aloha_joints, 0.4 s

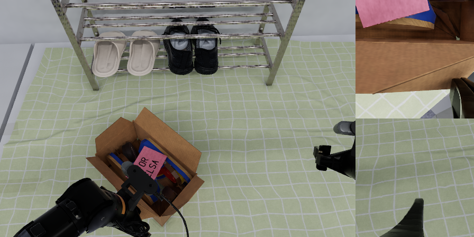R joints -3 54 -43 -4 41 7, 267 -324 210, 65 -9 -76, -13 -99 1, 80. L joints -45 66 -46 0 61 -1, 158 149 137, 14 -15 -98, -69 -72 1, 0. Camera 6 50 777, 54 -2 -84, -3 -100 0
[-0.792, 1.149, -0.803, 0.004, 1.072, -0.011, 0.00, -0.047, 0.936, -0.744, -0.073, 0.720, 0.126, 0.80]

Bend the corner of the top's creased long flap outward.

[-0.760, 1.193, -0.792, 0.004, 1.012, -0.012, 0.00, -0.047, 0.936, -0.744, -0.073, 0.720, 0.126, 0.80]
